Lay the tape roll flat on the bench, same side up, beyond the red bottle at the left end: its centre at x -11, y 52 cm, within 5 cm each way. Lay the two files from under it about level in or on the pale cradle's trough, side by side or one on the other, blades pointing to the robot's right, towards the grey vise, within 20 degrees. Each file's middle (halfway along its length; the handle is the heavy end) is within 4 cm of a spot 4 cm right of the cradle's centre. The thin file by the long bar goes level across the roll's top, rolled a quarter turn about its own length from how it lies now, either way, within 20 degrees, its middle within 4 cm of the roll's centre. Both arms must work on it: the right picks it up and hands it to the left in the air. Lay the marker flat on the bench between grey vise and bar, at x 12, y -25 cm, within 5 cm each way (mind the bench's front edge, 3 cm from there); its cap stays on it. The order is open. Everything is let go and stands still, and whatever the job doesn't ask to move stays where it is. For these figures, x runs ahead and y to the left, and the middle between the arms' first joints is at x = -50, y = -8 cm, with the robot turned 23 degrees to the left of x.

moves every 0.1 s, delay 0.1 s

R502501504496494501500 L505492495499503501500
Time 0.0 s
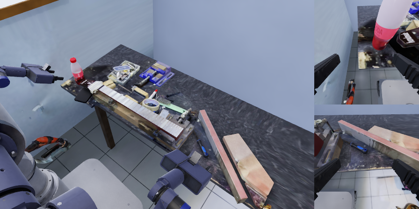C548 R542679340553560560575499434082e466677232 L367682470551561561577500436082e273670368

R505500509492488501500 L511485490497506502500
R510499512489483502490 L521473483496511503500
R511500515486479503490 L528465477495515505500
R512499516485478502489 L537464475494516505500
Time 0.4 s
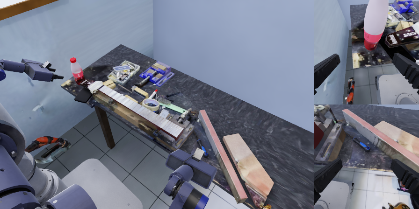C548 R544681344536572559589494454072e485674234 L374672462555567549567499426082e281674382

R512499516485478503493 L543466475494515505500
R512499515485478503490 L550473477494514505492
R512499515485478503493 L555479478494513505492
R512501516485478503491 L558487479494511505486
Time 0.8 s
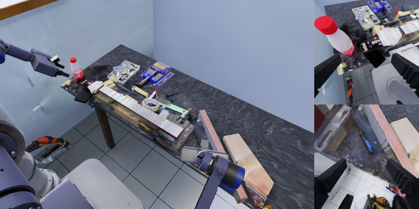C548 R548683350513586549599492488059e511664244 L394662452558576530551495414074e305677406

R512502517485478503493 L560494481495510505490
R511505516487481503488 L560501482495509504487
R511507516489483502491 L560504483495507504491
R509509514492486502500 L560506483495507505486
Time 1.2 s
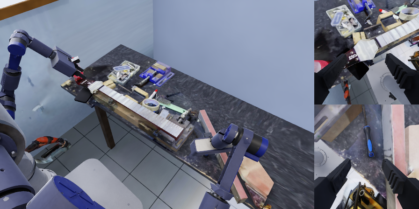C548 R553686355496595531598498519045e525654258 L419662444555582517541491409055e331673415

R508509513493489501500 L560506484495507504490
R505504508496494500500 L560507484495506504487
R502498505 L559508485495505504491
R501498502 L559509486495504504490
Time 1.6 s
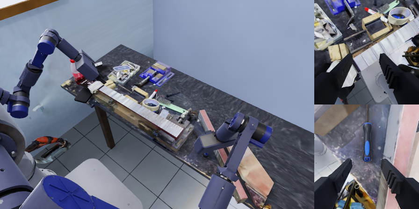C548 R555689358493597524596500528045e528651265 L445666437550586506534486407037e350666416

R501498502 L559511486495503504494
R501498502 L560513487495501504500
R501498502 L559515488495500504500
R501498502 L556515489496499503500
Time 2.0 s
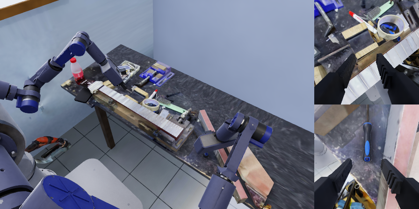C548 R555689358492597524596500528045e528651265 L470672432545590498534481408031e366656415

R501498502 L553515491496498503500
R500499501 L539511494497499502500
L526507496498500501500
L513504499e507489507
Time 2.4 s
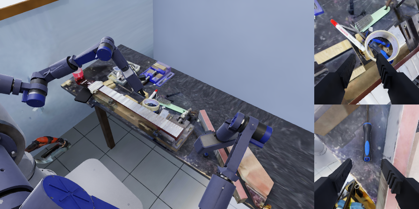C548 R555689358493597524596500528045e528651265 L487678429542591496536479409031e377646414

L503500500e501495508
L499500502
hold
hold
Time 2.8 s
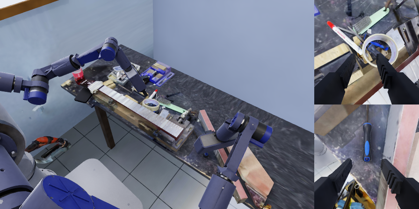C548 R555689358493597524596500528045e528651265 L489677428542591495536478409031e378644415

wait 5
R500508502 L501508499500497501500
R499516503500501500500 L502516499500495502500
R499521503 L503520499500494502500
R498523503 L503522499500493502500
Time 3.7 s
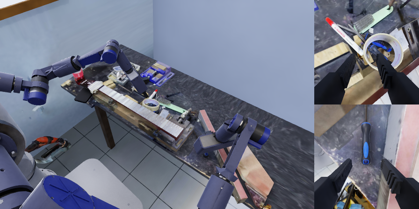C548 R555694359493597525596500527045e527652266 L489683428540591497543478412031e379644415

R498522503500501500500 L503520498500494502500e500499501
R498519503 L503518499501495502500e500498503
R499510502500501500460 L501510501501498501469
R500503500500500500460 L500503500500500501469
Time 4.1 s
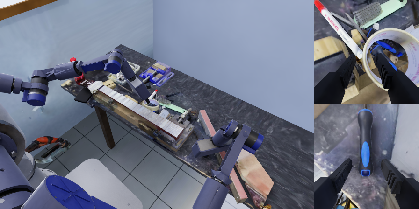C548 R554701360493597525596500526031e524654266 L490690428538593500549480415018e379644414

R500501500500500500468 L500501500500500500483
R500500500500500500478 L500500500500500500495
R500500500500500500478 L499500500500500500495
R500500500500500500478 L500500500500500500495
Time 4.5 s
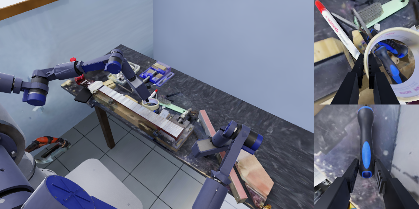C548 R554701360493597525596500526023e524655266 L490690428538592500549480415006e379644414

hold
hold
hold
hold
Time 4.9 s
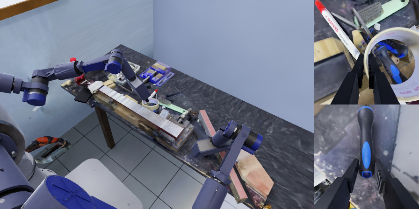C548 R554701360493597525596500526023e525654266 L490690428538592500549480415006e379644415

R501489498 L497489502
R501478496 L494478505
R502461494 L489463512
R502448492 L484452517
R499440495502498498490 L473458528502503498495
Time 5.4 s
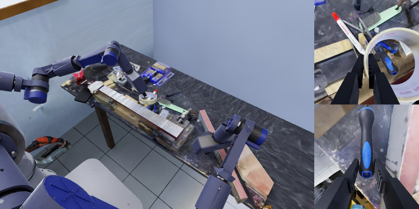C548 R554687358493597524596501526023e528651266 L486676432538593501549481415006e377644419

R496438498504497496490 L465468537504505497495e477509531
R483449511508493491490 L458488544504506497495e467516531
R471460522512489486490 L457499547505507496495
R463476529515487483490 L455506548505507496495
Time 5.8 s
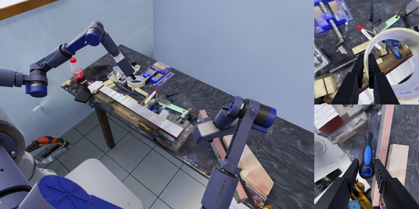C548 R548664362503594535592484535023e530648266 L470667449543590503539484409006e366648431

R461489533516486482490 L455506547505507496495
R459495534515485482490 L455506547504507496495
R459495535515486482490 L456505547504507496495
R458494535515486482490 L456505547505507496495
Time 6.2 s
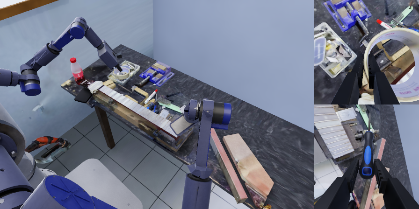C548 R532661376517580558575451545023e524655264 L451669469549587503527489404006e348655440

R458495534515486482490 L455505546505507496495
R458495534516486482490 L455505546505507496495
R458495534516486482490 L455505547505507496495
R457495534515486483490 L456508546504506497495
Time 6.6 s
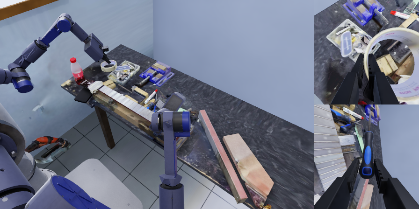C548 R514658391522558578547424544023e514662263 L433671488555584504514495401006e331658446

R456495535514487484490 L456511546504506497495e465502508
R456496538512489486490 L460524541503504497495
R454497540511490487490 L464537535502502498495
R453498542509492490490 L469544527
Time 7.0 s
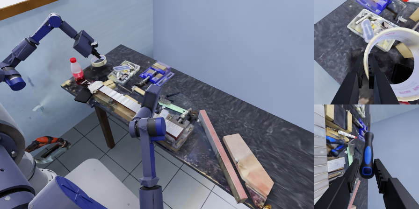C548 R496656407518538591521408534023e503668267 L417680505558581504507500400006e317659448

R453499543507494493490 L475546521
R453499544504496496490 L484536513
R453501544502498498490 L490526507
R453500545 L496519503
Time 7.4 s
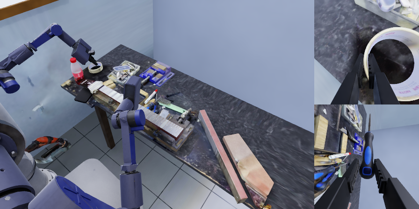C548 R477657425515531594513405529023e487672280 L409695512558581504507500400006e311661446

R454500546 L498517501
R456500544 L500509500
R458500541 L500503500
R468499530
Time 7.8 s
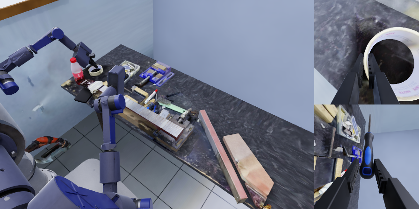C548 R459659444515531594512405529023e471671295 L408700512558581504507500400006e310662445

R478499521
R489499510
R497499503
hold
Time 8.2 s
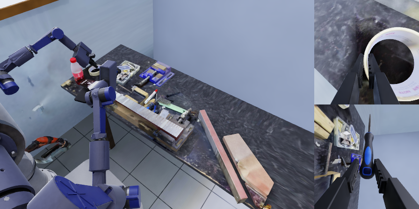C548 R453658449515530594513405529023e464669302 L408700512558581504507500400006e310662445

hold
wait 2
L500500500500500500517
L500500500500500500517
L500500500500500500512
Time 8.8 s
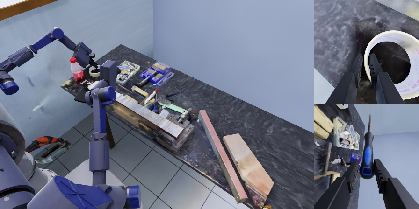C548 R453658449515530594513405529023e464669302 L408700512558581504507500400022e310662445

hold
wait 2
L501487500
L501475499
L504457496499501501500
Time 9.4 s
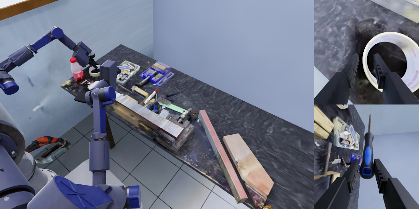C548 R453658449515530594513405529023e464669302 L409695512558581504507500400022e311661447

L505443493499502501500
L512440484498507503500
L517444473496510505500
L523452462494514507514
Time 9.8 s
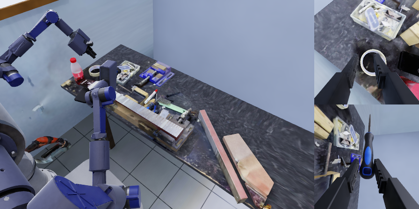C548 R453658449515530594513405529023e464669302 L413672505554584496499495400022e319653455

L526461456492517509514
L527465453491517510506
L527465452492517509500
L528467451492517509507
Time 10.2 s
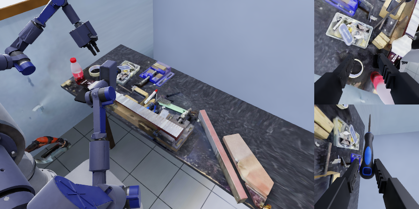C548 R453658449515530594513405529023e464669302 L423657485538588473476481405035e337641460

L529468450492517509507
L532478450494513506500
L533487450496508504500
L526497461498504502500
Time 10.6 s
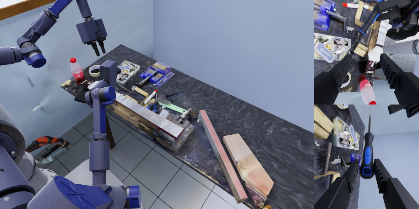C548 R453658449515530594513405529023e464669302 L436648464523588459462469413042e354631459

L519501473
L509502487
L502501496
hold
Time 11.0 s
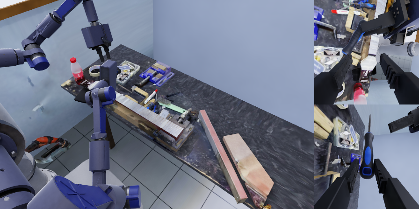C548 R453658449515530594513405529023e465669301 L441648457522588458460469414042e360631455

hold
R495499494500495501490 L500500501500507500500
R490499489501490502490 L501501501500513499500
R490499488501488502490 L502500502499519497500
R490499488500489501490 L502501502498524496500
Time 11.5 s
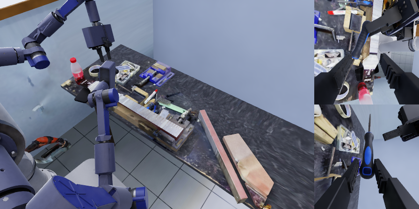C548 R449657446502529596512405529023e472669300 L441649457516587454444470423042e362627456

R495499493500494500490 L502500502499520497500
R500500498 L502499501499515498500
L501499501500507500500e503487504
Le499494504
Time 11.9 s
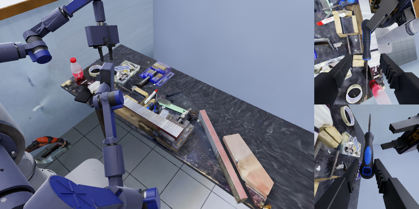C548 R448657444497529596511405530023e479668298 L442650457507586450427470438042e366621456

hold
hold
hold
L501507496
L501514492
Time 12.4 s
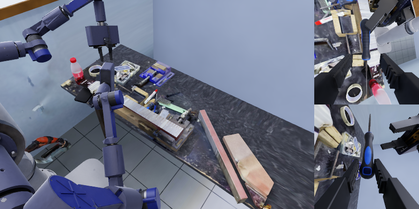C548 R448657444497529596511405530023e479668298 L442650457507587451427471438042e365621457

L501519490499499501500
L501522489
L501520490
L501517491500499501500
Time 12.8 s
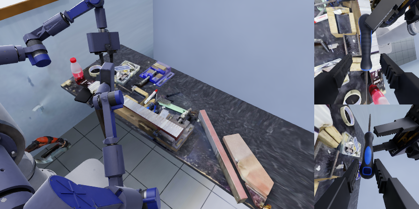C548 R448657444497529596511405530023e479668298 L442658453507586450428470438042e364626455

L501509495500499501460
L500503498500500500460
L500500500500500500472
L500500500500500500484
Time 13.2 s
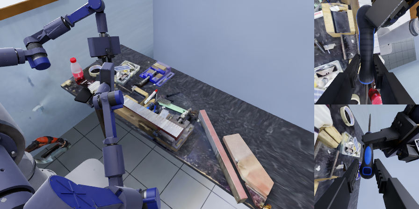C548 R448657444497529596511405529023e479668298 L442660452507586450429469437017e364628454

L500500500500500500484
L500500500500500500484
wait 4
R500500500500500500518
R500500500500500500518
R500500500500500500515
hold
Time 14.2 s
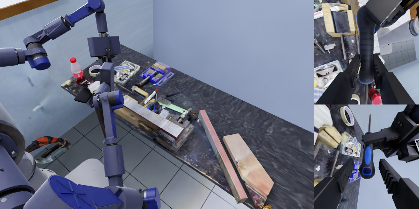C548 R448657444497529596511405529039e480668298 L442660452507586450429469437017e363628454

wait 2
R511500495 L489500505
R521500490500500501500 L479500510
R532503489499493511500 L468506526502496498490
R538504490499487520500 L462509538504492496490
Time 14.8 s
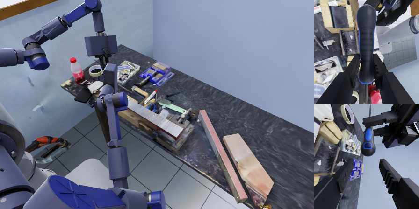C548 R453657441490529595516406530039e491665295 L435661457509587452429472436017e357631456

R533505494498485522500 L467515549507486494490
R521503498498490517500 L484511531505490496490
R509501499498491514500 L485513532506490496490
R512502500499492515500 L491508523504493497490
